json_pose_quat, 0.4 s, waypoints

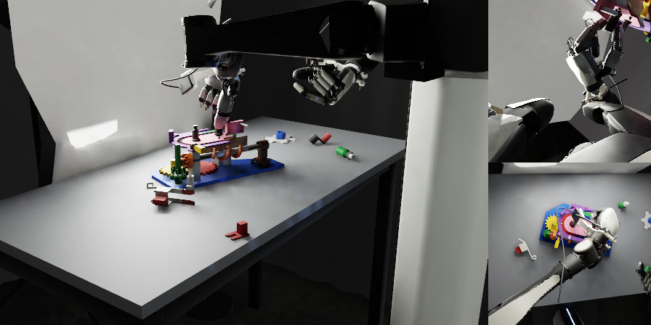R 381 -181 232, 75 66 7, -58 71 -40, 30, tips -12 -100 80, -12 -44 85, -23 -74 14, -41 -74 7, -58 -73 -5. L 506 -5 124, -5 7 -100, 69 -72 -9, 21, tips 13 -95 77, 13 -48 77, 18 -72 14, 35 -73 4, 53 -71 -3. Camera -527 1046 492, 64 -71 -31, -74 -67 0
{"right": {"position": [0.381, -0.181, 0.232], "rotation": [0.724, -0.366, 0.574, 0.112], "gripper": 0.030, "thumb": [-0.012, -0.100, 0.080], "index": [-0.012, -0.044, 0.085], "middle": [-0.023, -0.074, 0.014], "ring": [-0.041, -0.074, 0.007], "little": [-0.058, -0.073, -0.005]}, "left": {"position": [0.506, -0.005, 0.124], "rotation": [0.042, -0.928, -0.371, 0.012], "gripper": 0.021, "thumb": [0.013, -0.095, 0.077], "index": [0.013, -0.048, 0.077], "middle": [0.018, -0.072, 0.014], "ring": [0.035, -0.073, 0.004], "little": [0.053, -0.071, -0.003]}}

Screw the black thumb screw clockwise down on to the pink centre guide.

{"right": {"position": [0.380, -0.181, 0.232], "rotation": [0.726, -0.369, 0.570, 0.111], "gripper": 0.035, "thumb": [-0.012, -0.098, 0.080], "index": [-0.012, -0.045, 0.085]}, "left": {"position": [0.507, -0.005, 0.125], "rotation": [0.041, -0.927, -0.373, 0.014], "gripper": 0.031, "thumb": [0.013, -0.097, 0.078]}}
